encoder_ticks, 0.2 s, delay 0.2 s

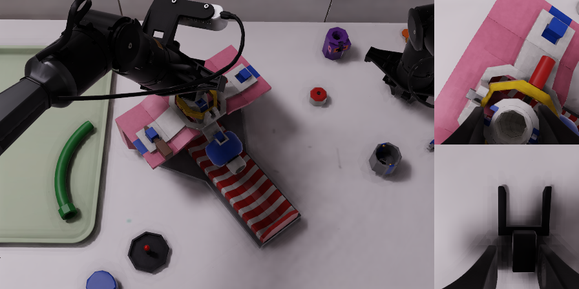R joints 2 136 -101 -11 56 41, 477 -310 14, 9 -10 -99, -54 -84 3, 26. L joints -28 110 -85 -13 44 -2, 401 52 167, 30 -34 -89, -35 -91 23, 34. Camera -28 -8 864, 43 2 -90, 2 -100 -1
2075,3592,897,1920,2682,2512,26,1731,3301,1079,1901,2547,2025,34

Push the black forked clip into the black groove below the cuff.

2069,3590,902,1926,2669,2505,26,1731,3301,1079,1901,2547,2025,23
